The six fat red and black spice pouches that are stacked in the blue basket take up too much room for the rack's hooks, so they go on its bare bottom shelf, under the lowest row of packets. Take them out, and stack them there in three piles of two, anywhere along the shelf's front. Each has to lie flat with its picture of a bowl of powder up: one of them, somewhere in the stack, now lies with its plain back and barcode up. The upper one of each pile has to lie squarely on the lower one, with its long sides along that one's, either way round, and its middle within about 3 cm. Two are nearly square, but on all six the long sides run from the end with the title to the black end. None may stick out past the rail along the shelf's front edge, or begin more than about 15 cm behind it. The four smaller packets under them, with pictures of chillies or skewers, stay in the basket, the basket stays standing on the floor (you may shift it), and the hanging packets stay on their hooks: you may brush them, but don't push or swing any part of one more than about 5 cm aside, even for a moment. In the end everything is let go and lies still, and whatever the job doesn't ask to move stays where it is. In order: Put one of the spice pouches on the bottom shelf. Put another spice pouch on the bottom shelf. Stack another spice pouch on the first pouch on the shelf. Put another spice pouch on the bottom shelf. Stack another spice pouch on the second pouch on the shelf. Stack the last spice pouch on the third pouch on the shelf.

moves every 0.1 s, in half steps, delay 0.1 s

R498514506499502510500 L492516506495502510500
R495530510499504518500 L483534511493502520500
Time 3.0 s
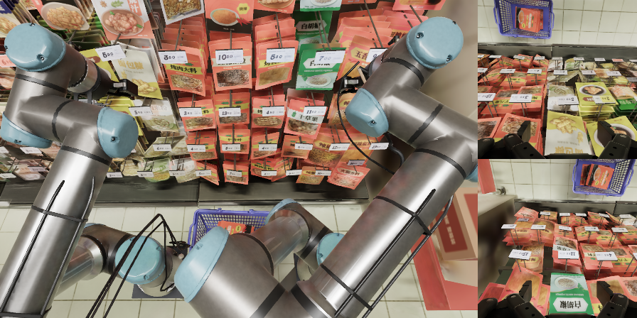C561 R574643379500587550400502497087 L414645379498588547400499497088

R493560520498508536500 L473570523484504537500
R492586530495512552500 L464600530477504553500
R492610540494512570500 L460634540470506570500
R489628547495514582500 L459660546463508582500
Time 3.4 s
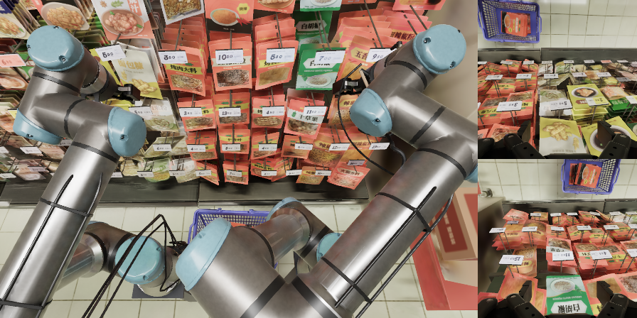C561 R573649381491587549401489500087 L411652381486590542401486498088

R489638551495514590500 L463676548463508592500
R489644553497514594500 L469686548463510596500
R489642553499516596500 L475686545466512600500
R487640551499516596500 L480682543470516603500
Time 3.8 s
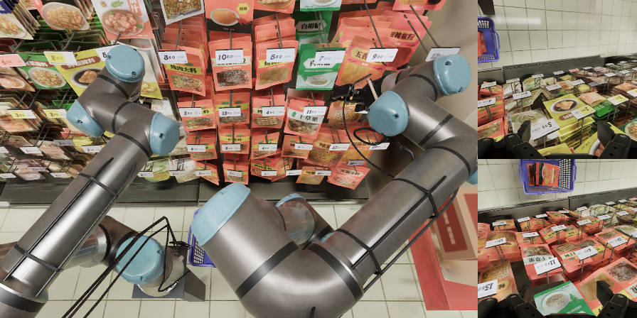C561 R572665387463579548411455506087 L407673387455585529413452506088

R487636549501518596500 L480674537474520603500
R485634547501520596500 L480666533478524603500
R483630545503524596500 L480656529482532601500
R484628543503528596500 L478646527486538599500
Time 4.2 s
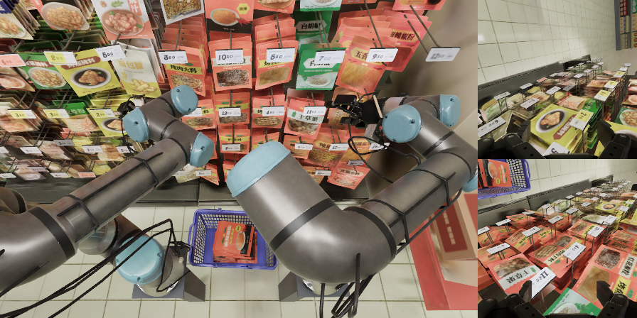C561 R570682393438559552436424511087 L404695392425562524441421519088

R482624541501532594500 L479636525489546598500
R482624539499536592500 L479630523489552594500
R480624537497540590500 L479624523487558587500
R480624533493544588500 L479622525483564583500
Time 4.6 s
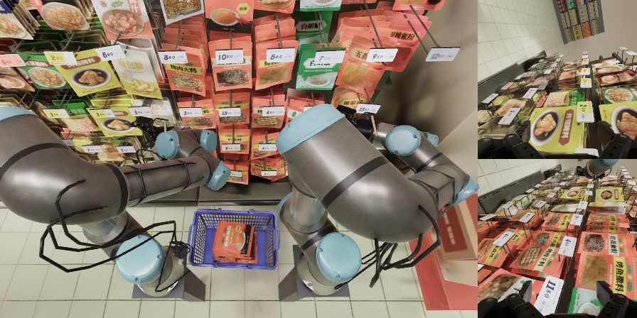C561 R568697398427531560473405516087 L401712395411529536482406530088

R480628529489548586500 L479626523476570577500
R481632525483550583500 L479632523470574570500
R481638521478554579500 L479650519459578562500
R481644517470556576500 L479664513451578553500
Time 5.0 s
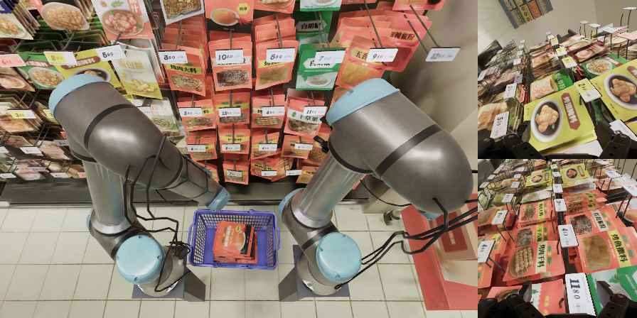C561 R565713402432508573512403521087 L398727398419504559523410537088

R481654509462556572500 L476686501440574543500
R480662503456556568500 L474706491432570534500
R480672493449554561500 L473720476429564524500
R481680485441554557500 L474728465427558516500
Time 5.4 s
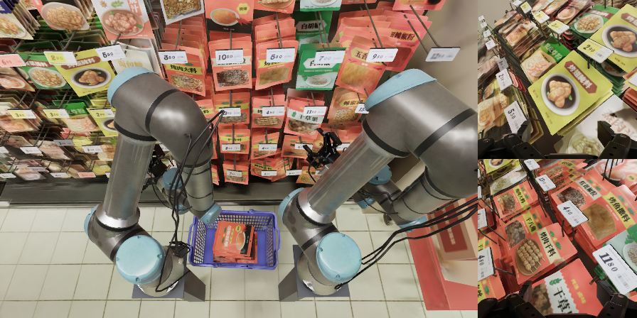C561 R563730404450500587547416527087 L396748400441505581553427543088

R481690475433550552500 L479730451427552508500
R482698467429548550500 L483730441428548502500
R482704455425544544500 L494728432432544496500
R483706445424540542500 L500726424434542492500
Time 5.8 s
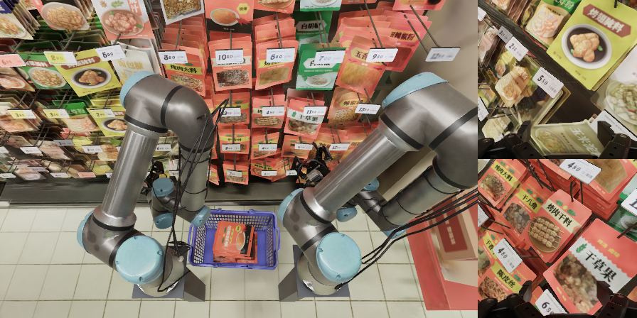C561 R562752402469514594571437533087 L393775396460528587567444549088

R486706435422538536500 L513722417439542487500
R488704427422534534500 L523718411441542483500
R490702419422532530500 L537712408445544479500
R491700413422530528500 L549708405447546475500
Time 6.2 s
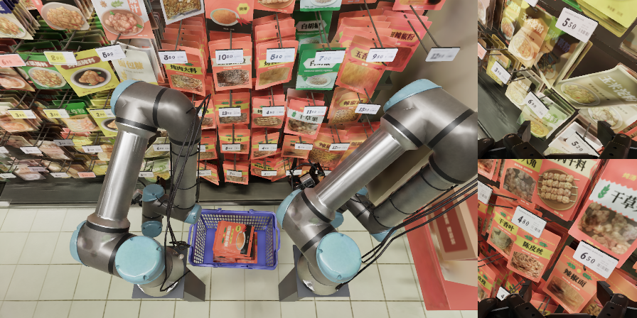C561 R560777395480540589585461536087 L394802387477552582574455549088

R493696405423528524500 L567702406454548471500
R495694402423526524500 L583696406456552468500
R498690396425524520500 L601688411460554464500
R500688392425524520500 L617680414462558462500
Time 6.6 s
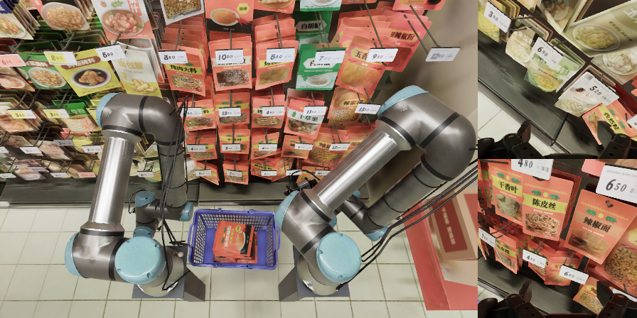C561 R560801385484565574592483534087 L401827376499569572579456543088

R502686388425524518500 L633670421464560462500
R502682384425524516500 L644662426464564464500
R505680382425526514500 L654654426464564470500
R505678380425526514500 L660648427461566474500
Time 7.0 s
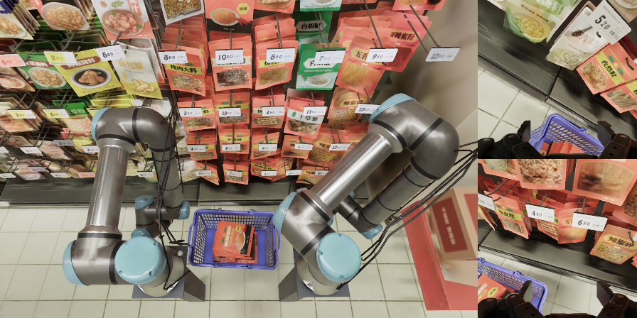C561 R560823372485584552596500527087 L416848366527578557581450531088

R505676378427526512500 L663644419457568486500
R503676378427526510500 L661640411452570493500
R500664384433526508500 L646630404454568505500
R498652390438524507500 L630620401455566516500
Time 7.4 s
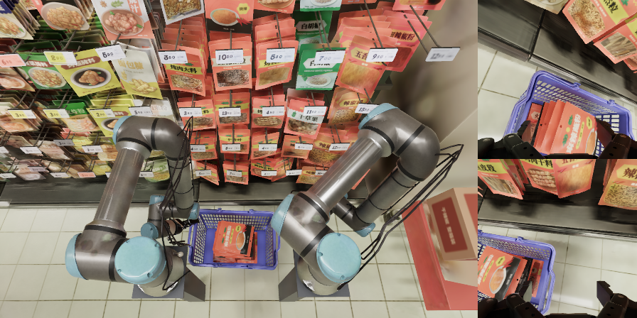C561 R561845358484595526598512514087 L436866357546583532584448516088

R495626406450522505500 L601598409463556520500
R492606419458518504500 L577580420469548522500
R493572446472512502500 L547554443479534519500
R496546466482508501500 L528534463487520513500
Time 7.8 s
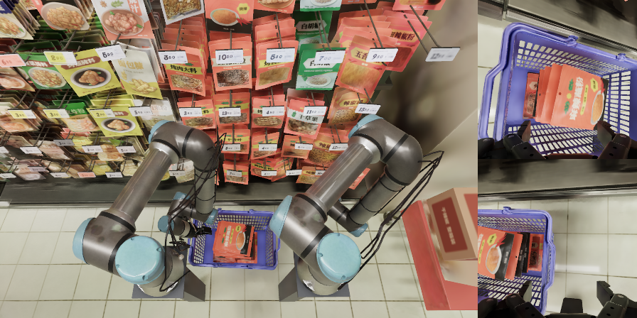C561 R560861346483598506599516502087 L450879347545589507589455503088

R497524480490504501500 L513518479494512508500
R499512490 L507508488496506504500
R498506494 L502504494
R498504498
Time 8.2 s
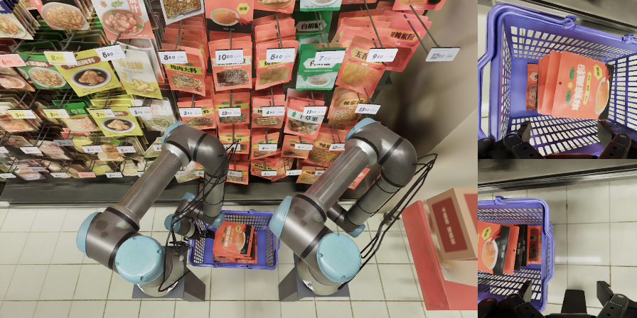C561 R560865343483599501599517499087 L452882343541591500591459499088

hold
hold
hold
hold
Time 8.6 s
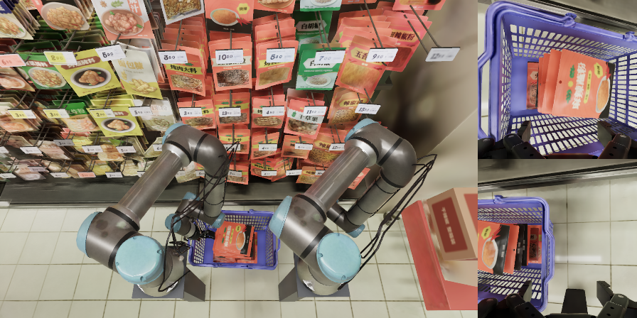C561 R560865343483598500598517498087 L452882343541591499591459498088

hold
L491516510501504490466
L485534517501508482466
L506564534500516472466
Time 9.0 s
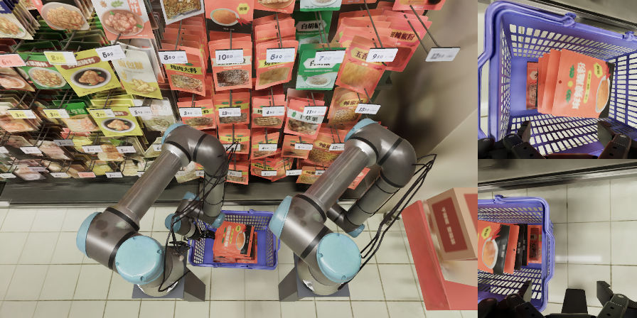C561 R560865343483598500598517498087 L452882343542591499591458498088

L531590550498524466490
L557612561498528472476
L574624568499530480491
L572614566496522470500
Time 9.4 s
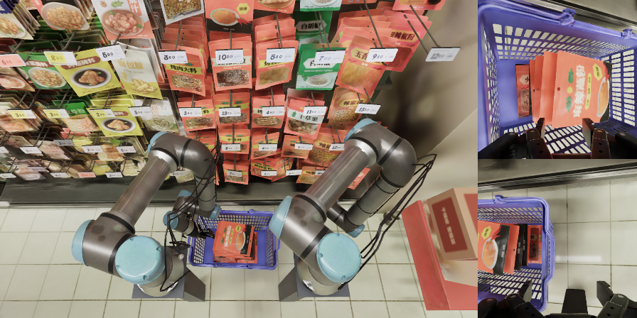C561 R560865343483598500598517498087 L455892348552585494585448490054

L567600560494516458500
L562580539492508458500
L557564521494504462500
L554548507496502472500
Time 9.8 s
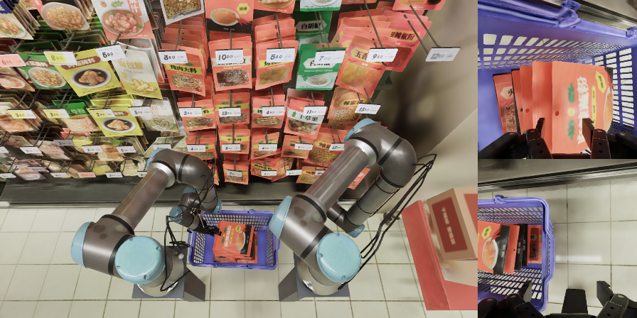C561 R559865343483598500598517498087 L463905355563577488575436485054

L552538499495500480500
L544526494497500486500
L540518492497500490500
L528510494498500494460
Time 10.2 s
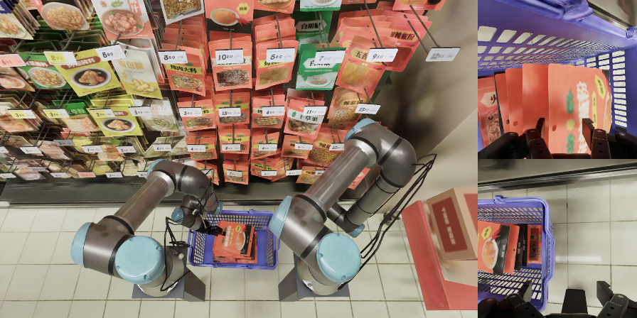C561 R560865343483599500598517498087 L469910356570570486568428486054

L520504497500500496460
L514494497500500498460
L512488499
L514470497500500500460
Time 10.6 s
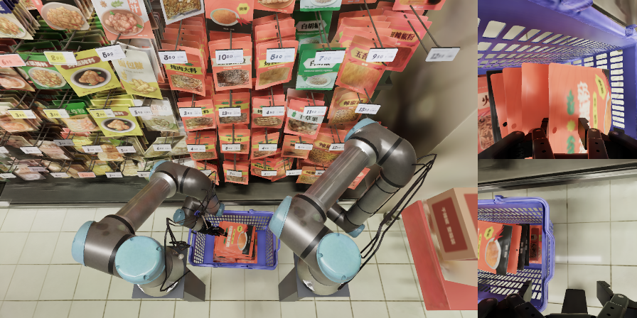C561 R560865343483599500598517498087 L472911355572568486567427487038

L518456501500500500468
L530434498500500500470
L540418496500500500472
L550398495502500500475
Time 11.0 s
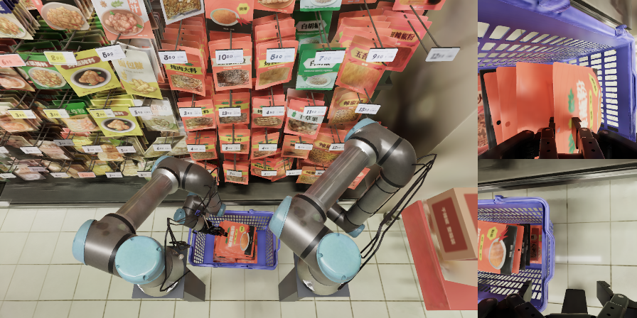C561 R560865343483599500598517498087 L474906354572568486567427487023

L554384493502500500479
L555366491502500500482
L553352491500500500485
L548352493503500516489
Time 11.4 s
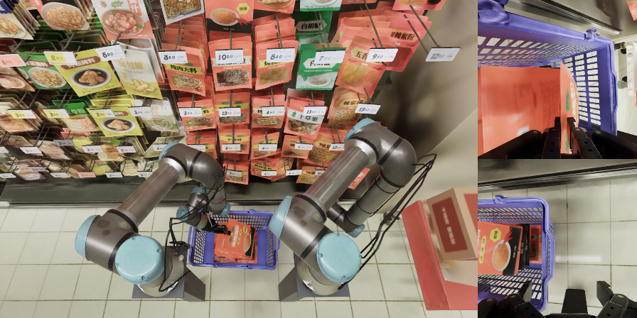C561 R560865343483598500598517498087 L480893353572568486567427487011

L544354492506500530490
L540360494510500545490
L536364494511500553491
L530382496511500549491
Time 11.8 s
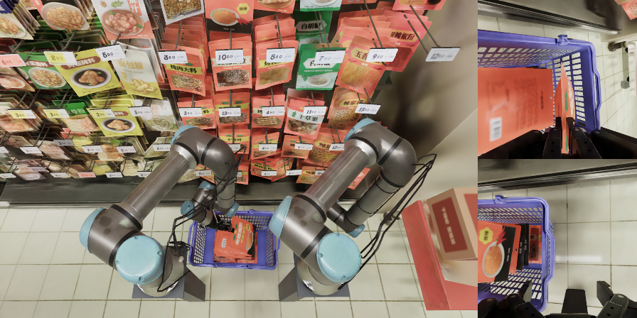C561 R560865343483598500598517498087 L486876352564575487574434486010

L526398495512500545491
L518428497508500531491
L510454499505500520491
L506474500503500510491
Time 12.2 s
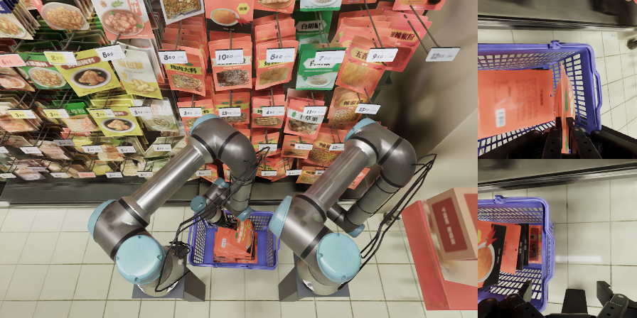C561 R560865343483598500598517498087 L489864352549587490585450483010

L504486500
L502492502
L502496502
L502496502
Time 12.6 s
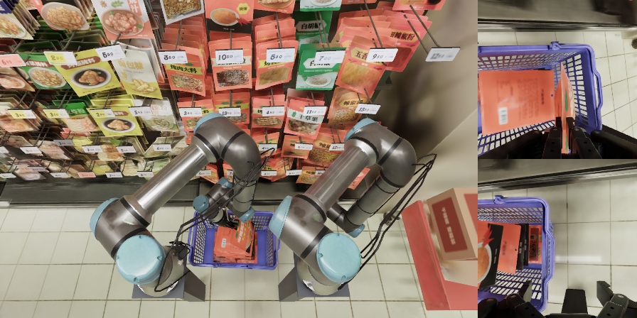C561 R560865343483598500598517498087 L489861352546588491587453483009

hold
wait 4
R494502498 L494482506500498498491
R488504495502502504500 L487462513502494498491
R476508495502502506500 L470424528504486494491
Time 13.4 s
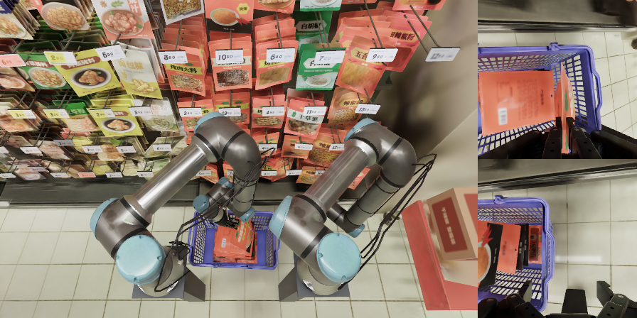C561 R560865343483599500598517498087 L489860352546588491587453483009

R464512494502502508500 L454394540506480492491
R454518493501502510500 L425370554506468492491
R446522495503502512500 L402354563506460492491
R440524495503502514500 L370362571506448492491
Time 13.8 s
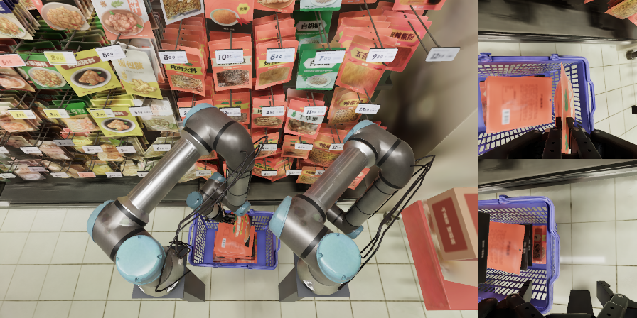C561 R556866342480598501598520498087 L484849357549587497586451489009

R436524492503502514500 L348372574506440494491
R434524492503504514500 L324410576504430492491
R434524492501504514500 L307442579503422490491
R434524492501504516500 L299490577503416484491
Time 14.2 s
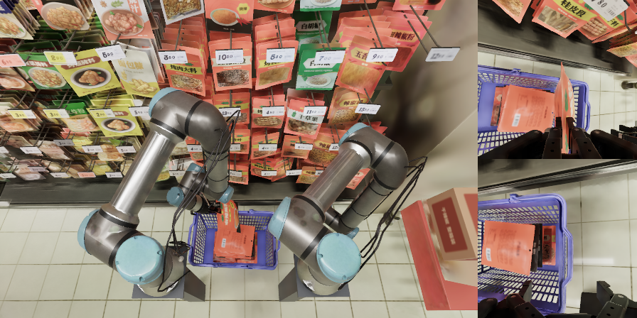C561 R549869341474597502597526497087 L467834366551585511585448508009

R434524492501504516500 L298526573503414478491
R434522492501504516500 L302562565508416472491
R434522492501502516500 L305590555510418468491
R434524492501502516500 L309610546514422467491
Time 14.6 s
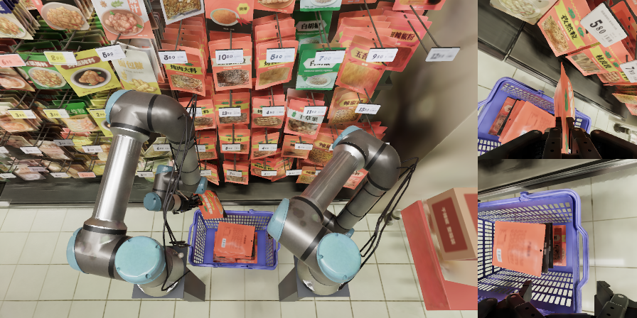C561 R541872341468595504595532495087 L443835375550581530573441536009

R434524492501502516500 L312622536516424465491
R434526492501502516500 L314630528518426467491
R434526492501502516500 L314634524518428467491
R434526492501502516500 L317634522520430471491
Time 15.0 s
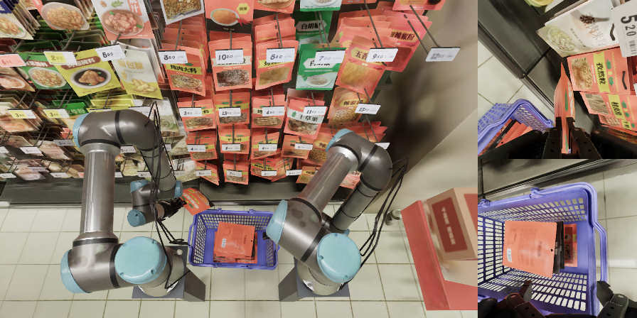C561 R533875340462592504592538495087 L421849381548571551549430552009

R434524492501502516500 L316634524522432473491
R434524492501504518500 L318634528523438477491
R434524492501504518500 L318636534525440479491
R438528493501504516500 L321636542529446484491
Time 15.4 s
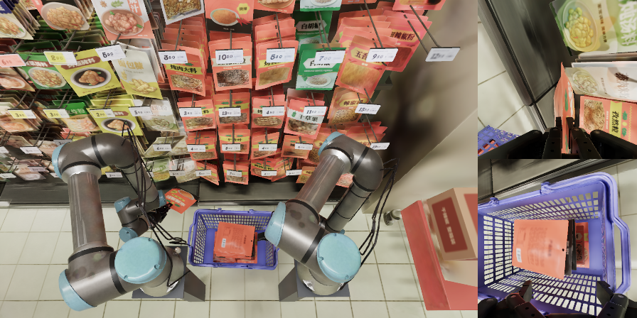C561 R526878339456590506589544494087 L399865385538561570525421556009

R440532495499502514500 L323636550531450488491
R454536499498500508500 L327636557534456492491
R466538506496496502500 L328634563538458496491
R479538513496492494500 L330632565542462500491
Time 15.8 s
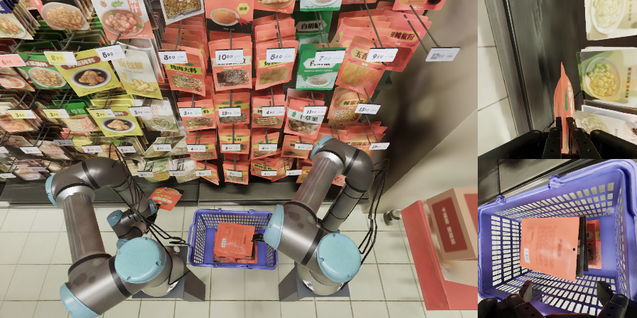C561 R519882339451587506587549493087 L377882391525549584509413548009

R491538518497490490500 L332630567544462502491
R497534522497490486500 L345614558542464502491
R503528526497490484500 L359600548540468502491
R505522526499492486500 L384576534532472502491
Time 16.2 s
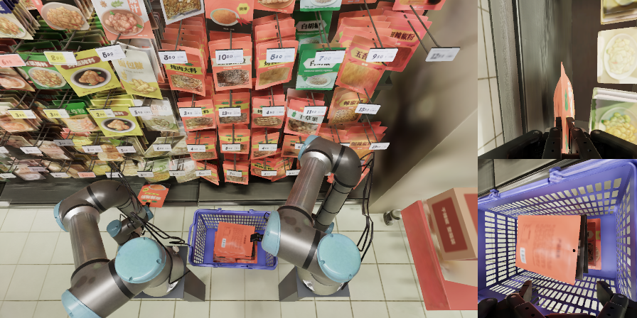C561 R517887340454589503589546495087 L357897400510533594502406533009

R505516524499492488500 L407558523526476501491
R503510518500494492500 L437536513518484501491
R501506512500496494500 L462522506510490501491
R502502508 L480512501506494500492
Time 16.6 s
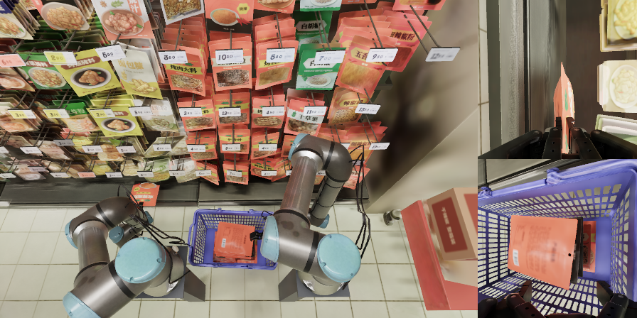C561 R518889343458591501591542498087 L345905403501522598500402522009

R500502506 L490508499
R500500504 L496504498
R500500504 L498504498
hold
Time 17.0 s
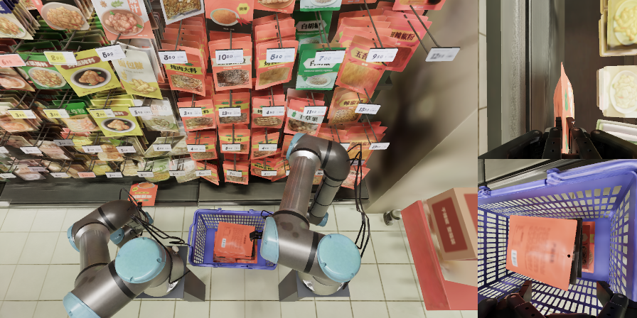C561 R518889343459591500591541499087 L343906404499520598500402520009

hold
hold
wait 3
R491518510500504506500 L501502524
R483536517501508512500 L499504550
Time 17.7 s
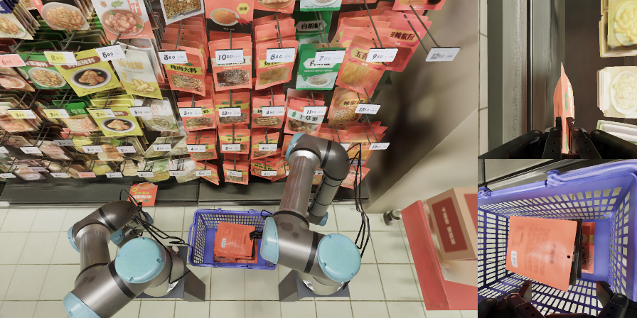C561 R518889344460592501592540499087 L343906403498520598500402520009

R469564522501514520500 L500506574
R457588522501518526500 L501508588
R447604521500522530500 L501508592
R443614521502522534500 L501510594
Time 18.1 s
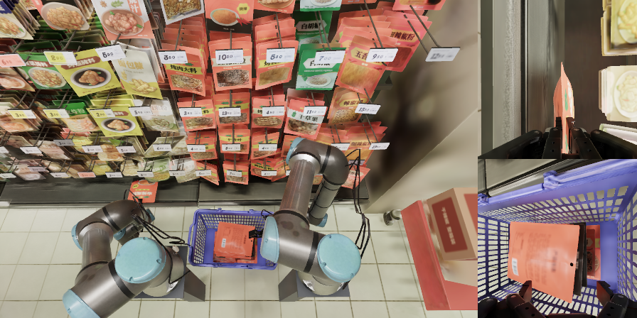C561 R515896347454589504588547495087 L343907411498520598500402520009

R445606517502518532500 L501510584494500500492
R451598513502512530500 L502510576490500499492
R451582509501508522500 L501512558480500499492
R452568505501504514500 L502512542474500499492
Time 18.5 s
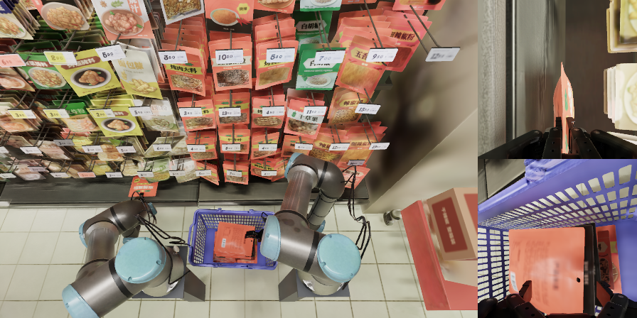C561 R509909350443582509581558489087 L342908421498522598500402522009

R454556503500502508500 L502512530466500498492
R454546501 L499508526464500500492
R462534500 L499510516470500500492
R468526498 L501512510480502501492
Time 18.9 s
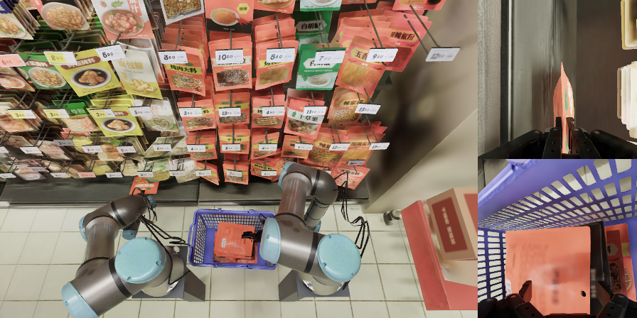C561 R503916351439579510578561488087 L343910425498534594499406534009

R472516498 L502508506488502499539
R474508497 L502502504494502500539
R472502496 L502498502496500500539
R472498498 L502494500498500500539
